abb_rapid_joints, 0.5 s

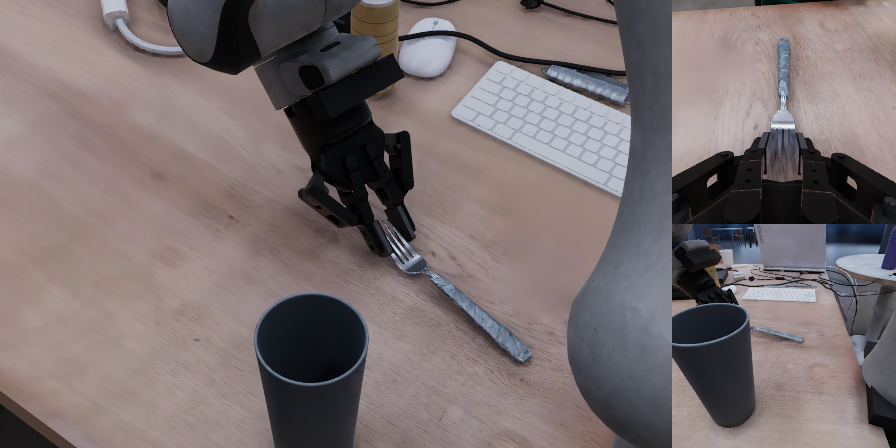R joints -12 36 4 -117 -8 107 131, 379 -79 27, -71 1 -70, -1 100 2, 22. Camera -107 412 802, 51 -44 -74, -66 -76 0
MoveAbsJ [-12.2,35.5,3.7,-116.6,-7.7,106.8,130.9], vmax, fine, tool0;
g_MoveTo 22.4;

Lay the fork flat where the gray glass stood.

MoveAbsJ [-11.2,35.7,3.0,-116.4,-8.1,107.0,131.4], vmax, fine, tool0;
g_MoveTo 0.0;
